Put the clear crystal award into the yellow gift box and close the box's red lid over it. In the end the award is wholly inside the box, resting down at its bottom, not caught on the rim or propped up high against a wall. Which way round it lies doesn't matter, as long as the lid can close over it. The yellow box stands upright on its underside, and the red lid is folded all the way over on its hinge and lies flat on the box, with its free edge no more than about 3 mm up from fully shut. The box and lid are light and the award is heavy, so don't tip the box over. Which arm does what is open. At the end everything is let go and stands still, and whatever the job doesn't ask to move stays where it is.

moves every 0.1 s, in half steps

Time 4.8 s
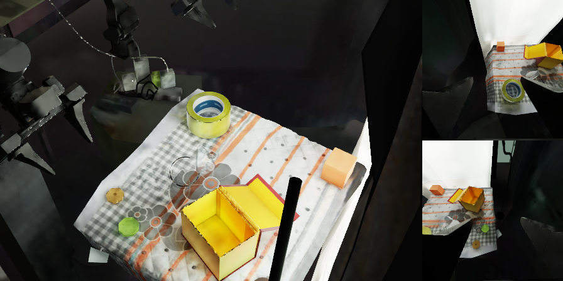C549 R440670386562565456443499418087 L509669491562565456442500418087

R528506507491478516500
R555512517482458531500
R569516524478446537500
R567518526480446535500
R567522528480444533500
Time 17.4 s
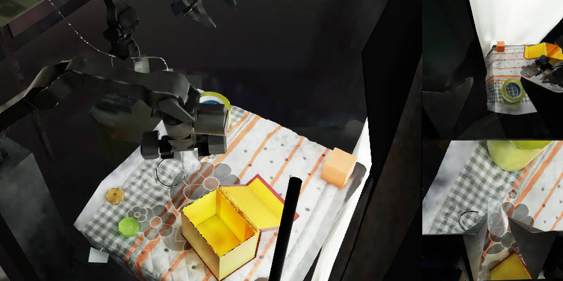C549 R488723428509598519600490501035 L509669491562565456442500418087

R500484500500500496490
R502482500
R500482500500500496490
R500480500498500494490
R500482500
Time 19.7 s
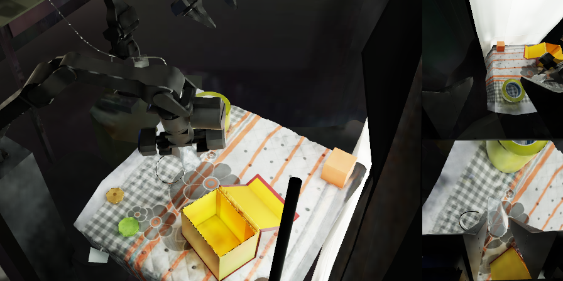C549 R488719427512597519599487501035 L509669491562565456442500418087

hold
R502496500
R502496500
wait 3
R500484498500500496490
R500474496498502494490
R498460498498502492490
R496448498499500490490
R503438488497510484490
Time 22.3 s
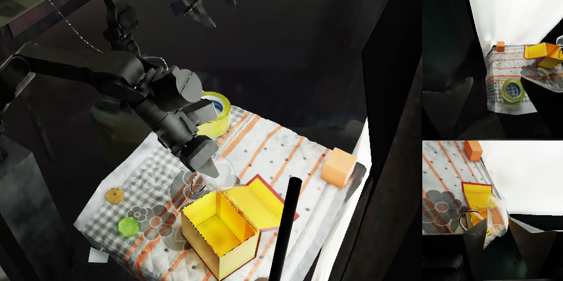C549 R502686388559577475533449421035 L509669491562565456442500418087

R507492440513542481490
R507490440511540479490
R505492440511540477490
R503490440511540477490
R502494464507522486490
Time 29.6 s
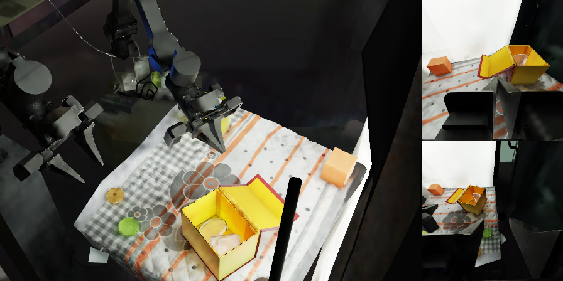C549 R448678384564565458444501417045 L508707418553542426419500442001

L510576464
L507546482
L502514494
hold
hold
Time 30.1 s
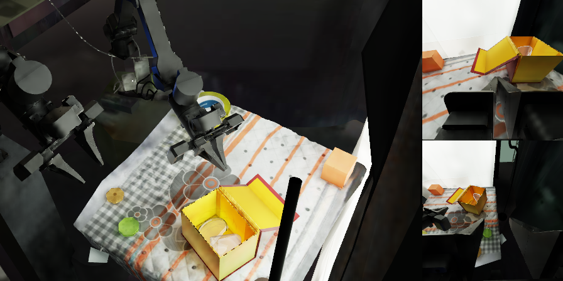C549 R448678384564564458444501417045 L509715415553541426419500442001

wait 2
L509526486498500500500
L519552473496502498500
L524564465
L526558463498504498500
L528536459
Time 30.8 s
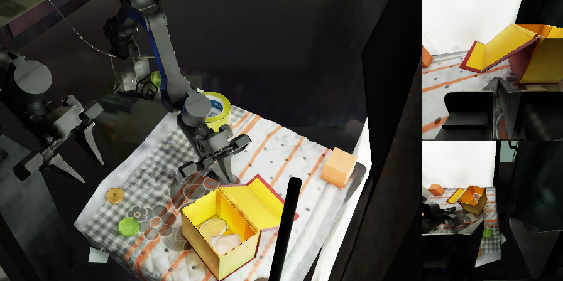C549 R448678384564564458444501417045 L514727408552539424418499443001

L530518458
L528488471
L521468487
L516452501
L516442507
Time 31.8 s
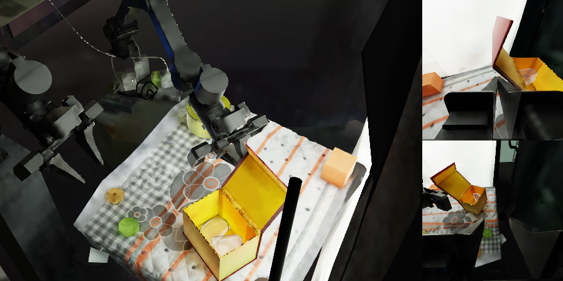C549 R448678384564564458444501417045 L520702403552539424417500444001

L454434466
L440456457
L433474450498500500500
L433502450
L435524450
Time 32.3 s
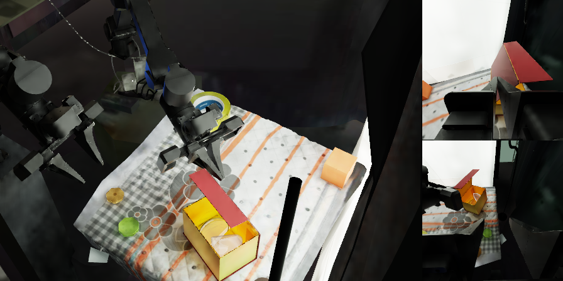C549 R448678384564564458444501417045 L505694391552538423417500444001

L446544457500500502500
L456554464
L471552476
L481542483
L492532492
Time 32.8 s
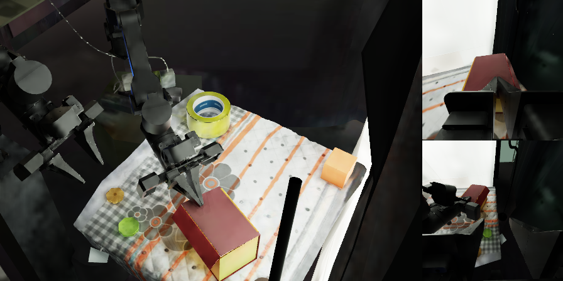C549 R448678384564564458444501417045 L496705384551538423417499444001

L498522496
L500514500
L498504500
L500504500
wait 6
L500504500
L500506500
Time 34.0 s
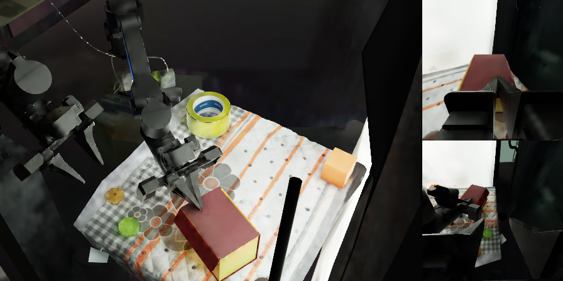C549 R448678384564564458444501417045 L496707384551538423417499444001

L500506500
L500504502
L498506502
L500506502
L500506502
L498506500
L500506500
L500504500
L500504502
L500506500
L500506500
L500504502
L500504502
L502506502
L500504500
L500506500
L500506502
L500506502
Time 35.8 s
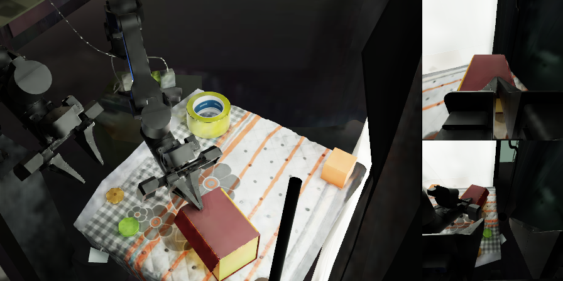C549 R448678384564564458444501417045 L496707384552537423417499444001

L500506500
L500506500
hold
L500504502
L498504500
L500506502
L500504502
L498486504
L498464508
L487452517500500500514
L483440525498498500509
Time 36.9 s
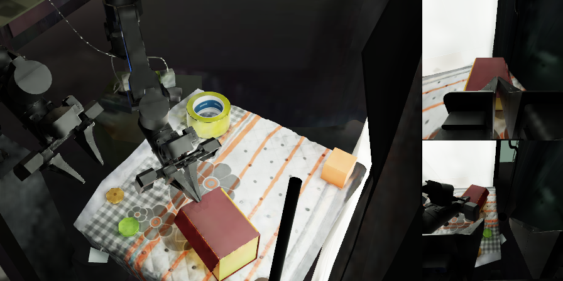C549 R448678384564564458444501417045 L495701386552539423417499444008

L470442540500500500523
L463446552500500500511
L461450560500500500525
L461454562500498500513
L478474539500500500507
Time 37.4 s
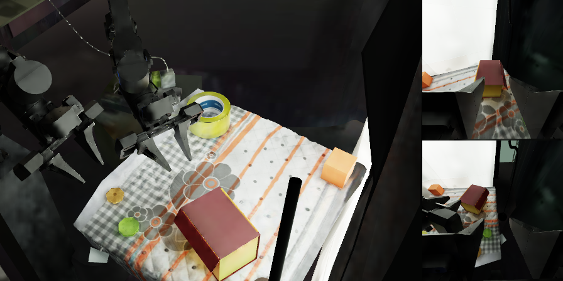C549 R448678384564564458444501417045 L486689399552539424417500444041

L495488514
hold
hold
hold
L502496500
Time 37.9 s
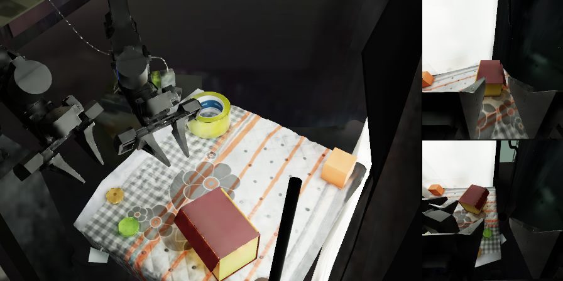C549 R448678384564564458444501417045 L485688400551539424417499444039

hold
hold
hold
hold
hold
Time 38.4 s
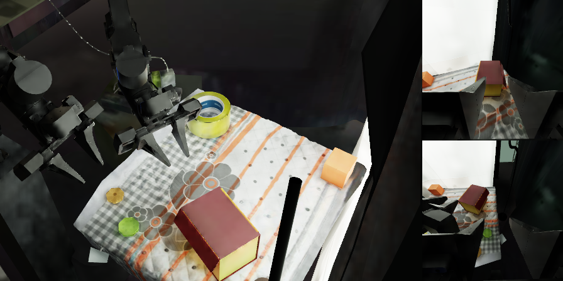C549 R448678384564564458444501417045 L485688400552539423417499444039

hold
hold
hold
hold
hold
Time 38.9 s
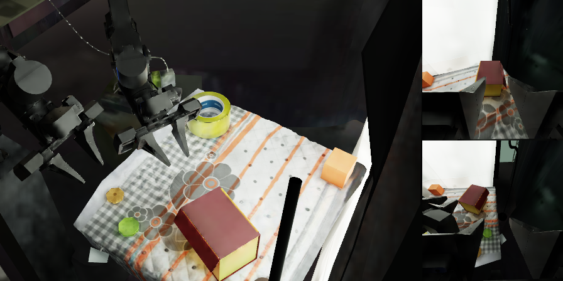C549 R448678384564564458444501417045 L485688400552539423417499444039

done
